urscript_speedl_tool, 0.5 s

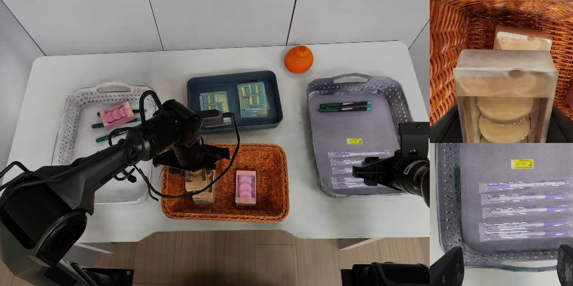R 309 661 227, 1 89 46, 100 0 -3, 64. L -86 733 252, 2 100 -6, 100 -2 8, 51. Camera 864, -5 92 40, 100 6 0

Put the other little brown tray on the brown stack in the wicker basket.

speedl(in_tool([0.000, 0.000, 0.000, 0.00, 0.00, 0.00]), a=5) # right
rq_move(89) # right
speedl(in_tool([-0.010, 0.015, 0.045, 0.03, -0.04, 0.15]), a=5) # left
rq_move(154) # left
